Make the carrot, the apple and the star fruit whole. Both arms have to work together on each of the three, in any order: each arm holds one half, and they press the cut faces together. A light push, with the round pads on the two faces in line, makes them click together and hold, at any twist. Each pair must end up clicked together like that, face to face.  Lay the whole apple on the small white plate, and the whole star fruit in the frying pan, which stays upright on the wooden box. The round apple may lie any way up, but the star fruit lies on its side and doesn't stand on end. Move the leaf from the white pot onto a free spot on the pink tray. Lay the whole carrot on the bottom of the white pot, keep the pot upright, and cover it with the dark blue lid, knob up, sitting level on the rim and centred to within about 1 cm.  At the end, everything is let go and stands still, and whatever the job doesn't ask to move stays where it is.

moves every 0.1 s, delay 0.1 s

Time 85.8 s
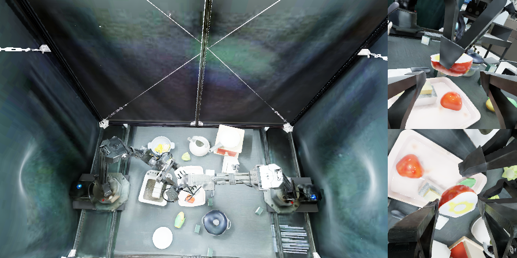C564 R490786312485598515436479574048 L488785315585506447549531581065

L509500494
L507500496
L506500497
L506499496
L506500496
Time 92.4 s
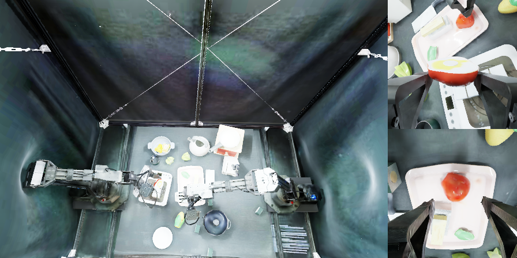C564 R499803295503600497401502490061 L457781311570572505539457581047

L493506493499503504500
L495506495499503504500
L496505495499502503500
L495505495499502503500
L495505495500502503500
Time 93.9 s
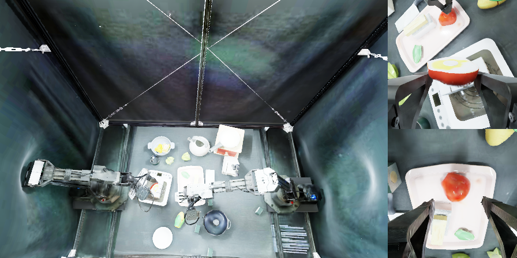C564 R499803295503600497401502490061 L454783307566575499546460579047

hold
L501498501
hold
hold
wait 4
R500507501
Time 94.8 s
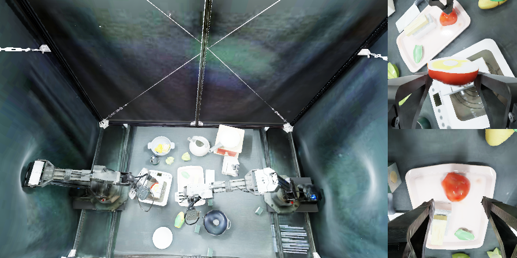C564 R499803295503600497401502490061 L454783307566575499546460579047

R500514500500500499500
R500520501
R500520501
R500517501
R501514501
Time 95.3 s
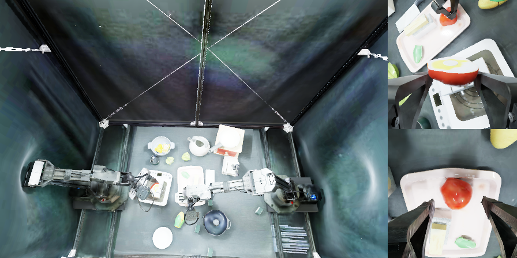C564 R499809295504600497401503490061 L454783307566575499546461579047

R501512500
R501511500 L500501500500500500504
R500511500 L501500500500500500504
R500507500 L500501500500500500504
R501506500 L501500500500499500504
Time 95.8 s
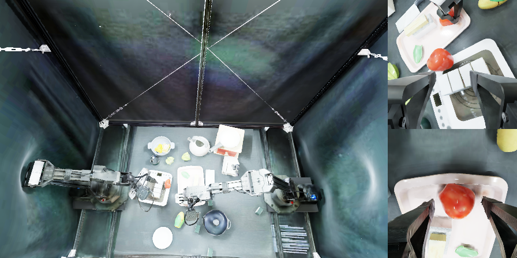C564 R499814295504600497401503490061 L454783307566575499546460579038

R500505501 L500501500500499500504
R501506501 L500500499500500500504
R501506501 L500500498500501500504
R500504500 L500501498500501500504
R500502501 L500501499500501500504
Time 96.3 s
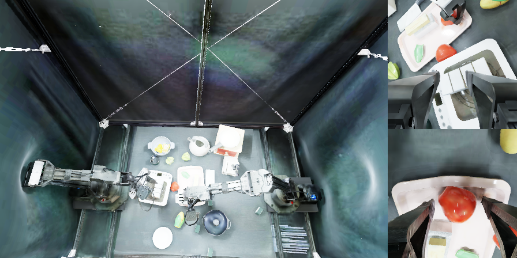C564 R499815295504600497401503490061 L454783307566575500545460580028

R500502501500501499494 L499501499500500500504
R500502501500501499494 L499501500500500500504
R500501500500500500487 L499500500500500500504
R500501500500500500487 L499500500500500500504
R499501501500500500487 L499501500500500500504
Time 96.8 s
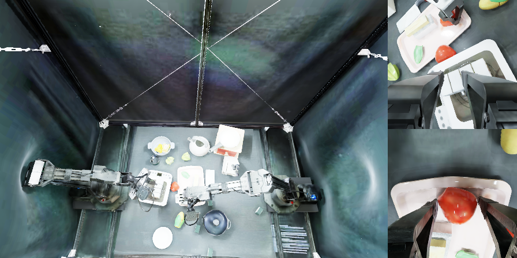C564 R499815295504600497401503490050 L454783307566575499546460579018

R500501500500500499487 L499501500500500501504
R500500500500500500487 L499501501500500501504
R501501500500500500487 L499501500500500501504
R500500500500500500494 L500500500500500500504
R501501501500500500494 L500500500500500500504
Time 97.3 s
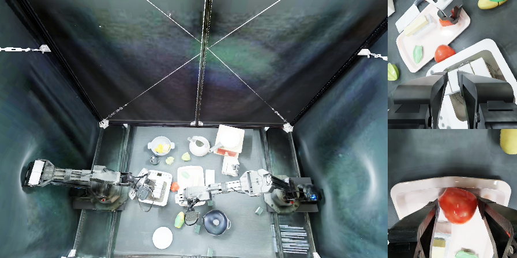C564 R499815295504600497401504490047 L454783307566575499546460579008

R501500500500500500494 L500500501500499500504
R501501500500500500504 L500500501500499500504
L501500500500500500504
L501500500500500500504
L501499500500500500504
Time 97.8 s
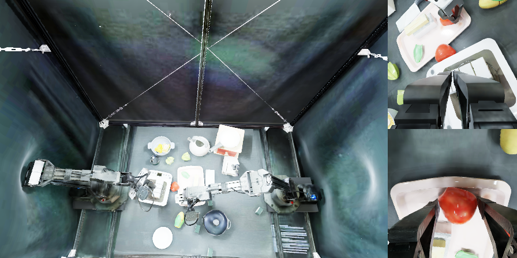C564 R499815295504600497401504490047 L454783307566575500546460580000

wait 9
R500492499 L502500499499499502515
R499485498 L505499500498498505515
R499473491 L510498500496497510529
R496461484 L514496500495495512520
R492461483500500503500 L511498501495495510511
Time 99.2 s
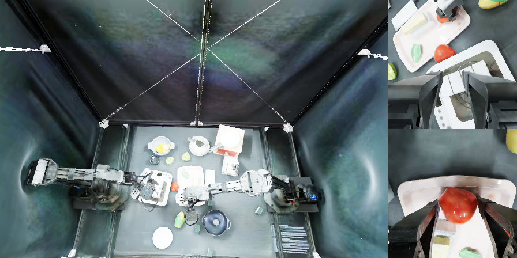C564 R501812294507600497401507492047 L457782307558582499548468582031

R492463473500499504500 L511499502496494510523
R493465465500499503500 L512499503496493511522
R493464461499498504500 L513499504496493512513
R494464459499498504500 L515499505497493513513
R496464460500499504500 L517500507497491514512
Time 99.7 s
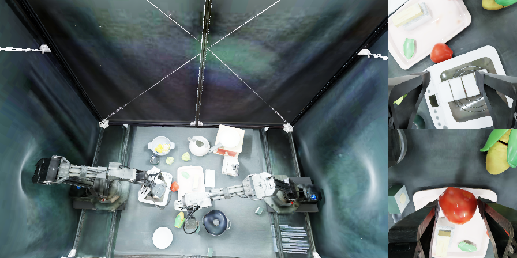C564 R500803283508600497401507492047 L463782307542591498545481587058

R496468467500499504500 L514500505498493511507
R497470470499498504500 L514502507498492513500
R498470471499499504500 L516503508498490515500
R498471475499499504500 L519505510499488517500
R498473478499499504500 L520506510500488517500
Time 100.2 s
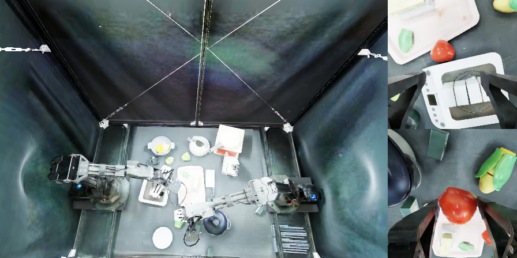C564 R501796272508600498401508492047 L471784309521598499536493593064

R497478485499499504500 L519508511501487517500
R497481490499499504500 L518508512501487517500
R496483494499499504500 L517509513502487517500
R496484494499499504500 L516510513503487517500
R496484494499499504500 L514510512504487515500
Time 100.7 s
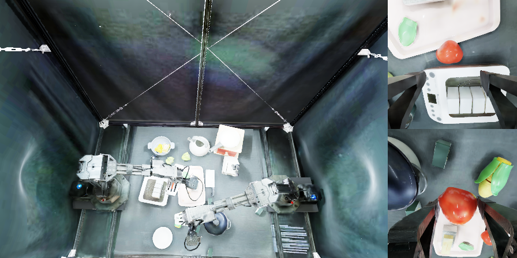C564 R501795269508600498401508491047 L480791313493600503519499598064

R496484494499499504500 L511509511504488513500
R497487495499499503500 L507504509503492509500
R499493497 L504503508502494506500
R499497499 L502503507502495504500
L501503507502495503500
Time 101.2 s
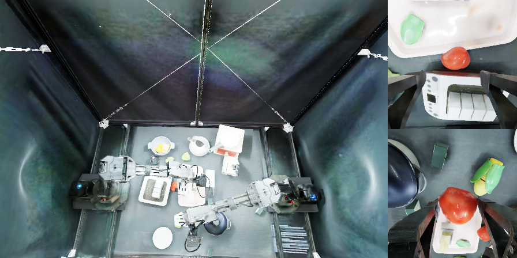C564 R500791268505600497401504491047 L483796315477597505508497600064

L501502507502496503500
L501501506502497502500
L500501506502497501500
L499501506501497500500
L499499505
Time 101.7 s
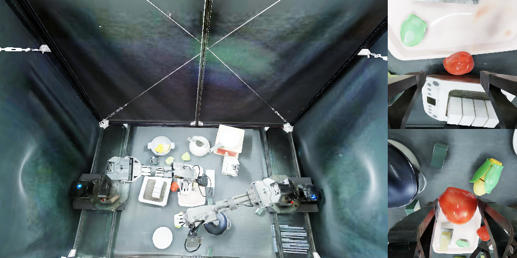C564 R500791268505600497401504491047 L484800316472596506506495600064

L499496504
L499495504
L499494504
L499493504
L499493504
L499493503
L499494502
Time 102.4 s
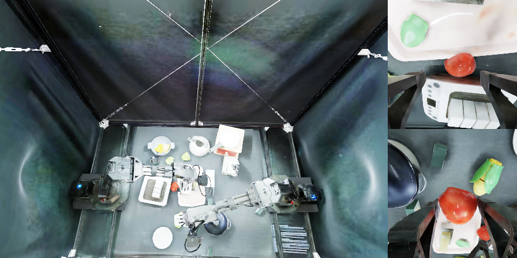C564 R500791268505600497401504491047 L484800317472596506504495600064

L499495501
L499497500
hold
hold
hold
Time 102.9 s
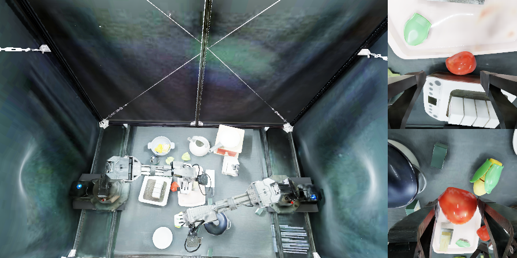C564 R500791268505600497401504491047 L484799317473596506504495600064

L496504499501499498500
L493508497501498495500
L487515493501497491500
L484518490501497489500
L488514491500498492500
L492515492500500495500
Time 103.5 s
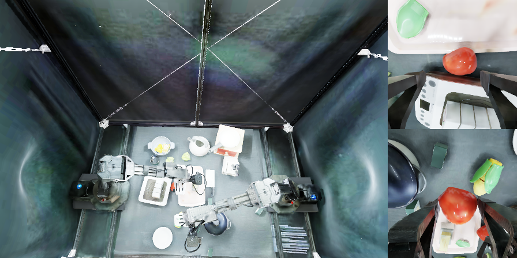C564 R500791268505600497401504491047 L478804316483598506497493600064

L494517494500500497500
L495518494500500497500
L497515494
L498512495
L499511496
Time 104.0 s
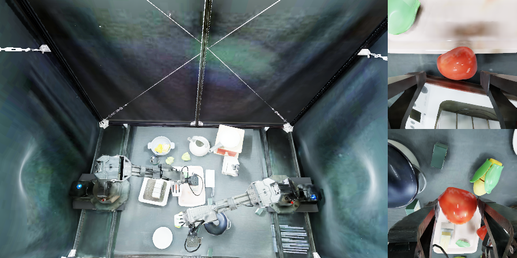C564 R500791268505600497401504491047 L476809316487599506495494600064

L499512496
L498512496
L498512496
L498512496
L498512496
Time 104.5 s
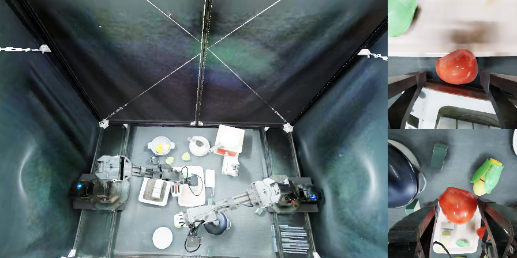C564 R500791268504600497401504491047 L476811316489599506495494600064

L497512496
L497510496
L498508496
L498507496500501502494
L497508496500501502494
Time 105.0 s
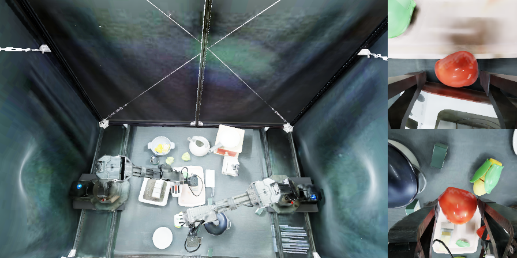C564 R500791268504600497401504491047 L476812316489599506495494600063

L497508496500502502487
L499505496500502501487
L499503498500501501487
L499502499500500501487
L500502499500500500487
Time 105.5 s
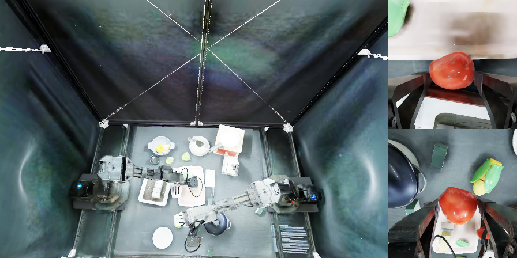C564 R500791268504600497401504491047 L475814315488599506497493600050

L500501499500500500494
L499502499500500501494
L499501499500500500494
L500501499500500500504
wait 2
L500499499
L500496499
L500490499
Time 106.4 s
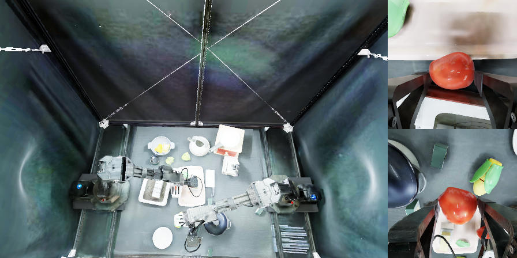C564 R500791268504600497401504491047 L475814315488599506497493600050

L501484499
L517480496
L531476493
L529482493
L526491493
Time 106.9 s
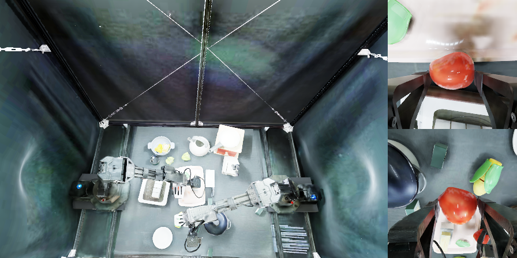C564 R500791268504600497401504491047 L480809313486599507497493600050

L525496493
L525497493
L522497493
L517499496
L512501498
